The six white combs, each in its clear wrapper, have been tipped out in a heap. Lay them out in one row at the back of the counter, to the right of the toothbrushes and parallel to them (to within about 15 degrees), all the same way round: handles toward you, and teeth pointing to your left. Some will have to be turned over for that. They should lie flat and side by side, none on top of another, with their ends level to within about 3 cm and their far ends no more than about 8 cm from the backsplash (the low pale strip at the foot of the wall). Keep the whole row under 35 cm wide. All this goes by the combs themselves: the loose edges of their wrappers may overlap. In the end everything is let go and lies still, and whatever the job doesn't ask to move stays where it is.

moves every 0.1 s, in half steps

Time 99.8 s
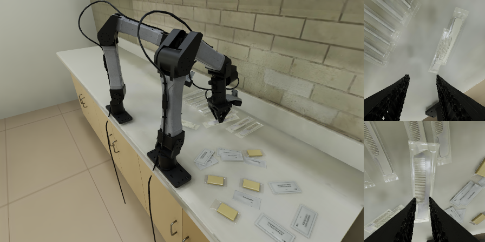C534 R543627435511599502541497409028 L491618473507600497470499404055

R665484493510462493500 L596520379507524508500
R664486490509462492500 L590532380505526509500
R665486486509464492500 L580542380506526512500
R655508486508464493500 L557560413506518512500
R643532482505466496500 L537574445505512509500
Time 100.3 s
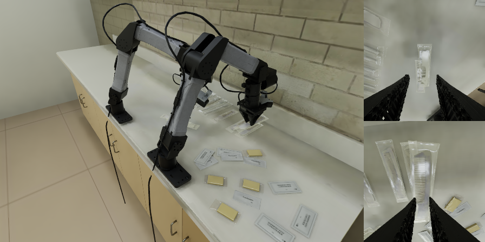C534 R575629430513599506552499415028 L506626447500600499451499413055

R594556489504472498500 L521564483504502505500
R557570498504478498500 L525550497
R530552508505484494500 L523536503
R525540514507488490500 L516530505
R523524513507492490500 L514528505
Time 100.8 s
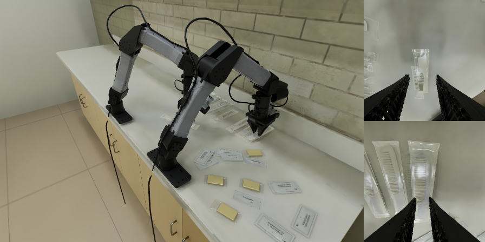C534 R581639427510599506558499419028 L507631446500600499450499413055

R523514513508492493500 L511526506
R523508513508494493500 L511526506
R519508512506494495500 L510526507
R520506510505494494500 L508526506
R518506509505494494500 L508526506
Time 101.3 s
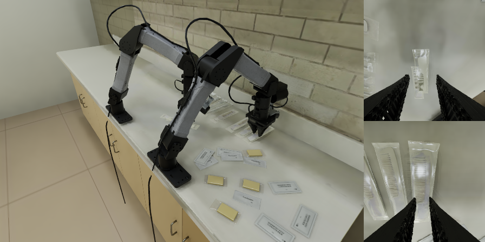C534 R582640427510599507559499419028 L507631446500600499450499413055

R518506509504496495500 L508526506
R518508509504496495500 L508526506
R517508508505496496500 L508526506
R517506508505496496500 L508522506
R518504509505496494500 L508516506
R518504509505496494500 L508514506
R518504509505496494500 L508514506
R517504508504496495500 L508514506
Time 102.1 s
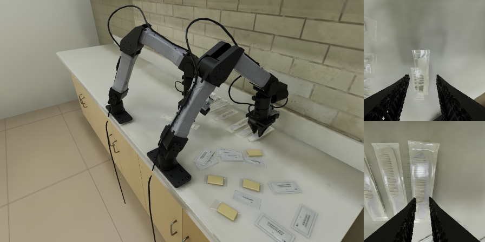C534 R582640427511599507559499419028 L507632446499600499450499413055

R517504508504496495500 L508514506
R515504507505496496500 L508514506
R514504508505496496500 L508512503
R512504507505496496500 L506506502
R512504507502496497500 L506500502
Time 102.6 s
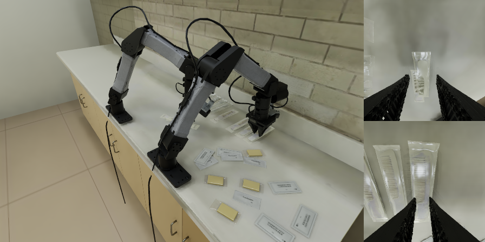C534 R583640428511599508560500420028 L508634446499600500450499413055

R512504504 L503498502
R512504504 L503498502
R512504504 L503498502
R512504504
R512504504
R512504504
R512502504
R512498504
R511498506
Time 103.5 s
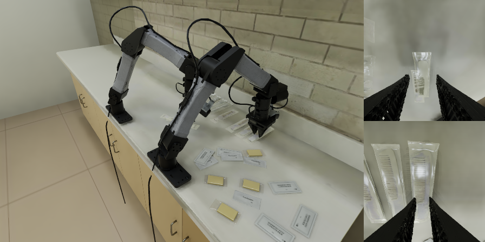C534 R583641428511599508561499421028 L508634446499600500450499413055

R511496506
R509496505
R509496505
R515500509504500495500 L505510496500498500500
R523502513505500494500 L510520493500496500500
R523502513505500494500 L510536493
R521500511504502495500 L510546493500496500500
R520496510504500495516 L508542493
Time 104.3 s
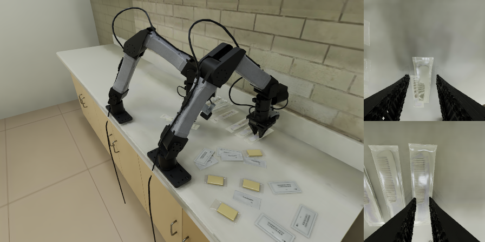C534 R584642428511599508561499421030 L510639446499600500453499412055

R518494509504500495516 L501538496
R514494508504502495510 L498536496
R511494506 L497536498
R511470506 L497528498500500503466
R511446506 L494520498500500503466
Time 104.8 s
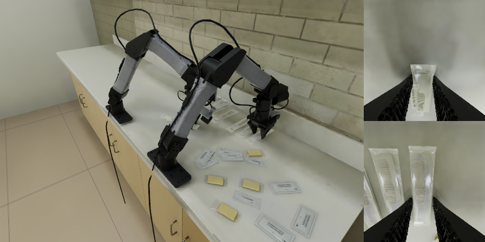C534 R585642429512599508561499421042 L511643445500600500453500412034

R505406509507506500500 L494514498500500503481
R497372513512510504500 L491516498502500504494
R473376522522526517500 L491516498502500504494
R447390530532540530500 L491516498502502504494
R425412535540554546500 L491488498500502503504
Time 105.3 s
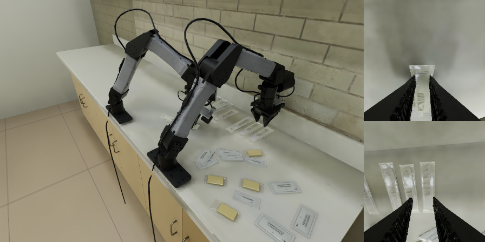C534 R584629434507598517553511416042 L511643445500600500454500411027

R417422542544562554500 L491462498
R418424548545568560500 L498412503493502500500
R420422552544570564500 L505364506484502495500
R423418554541570567510 L524344521457504477500
R423418554539570571510 L533342533432508463500
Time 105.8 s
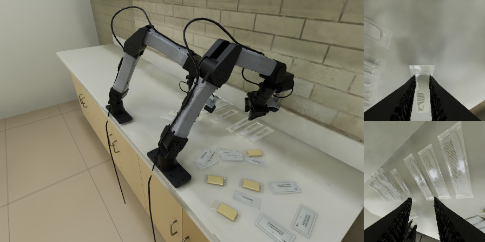C534 R572624443483590541510543410049 L515630450506599492457495410027

R421418553534568574511 L538360537419518448500
R418422550530564579506 L543382526418528436500
R415424551527560586510 L552396508423540423500
R415426551524558590507 L565388497427546408500
R414426552521554594509 L572374498438552394500
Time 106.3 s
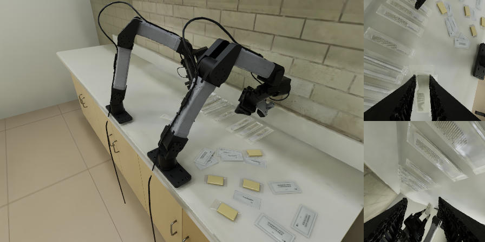C534 R561618451466570562457547423064 L523616463534580451448473419027

R413424557518550595506 L573360503446552383500
R414418565518544592509 L571352509458552374500
R416416569517540589506 L564350509468552372500
R430418567516530565500 L550364503480548386500
R443424564513522545500 L537386498487544402500
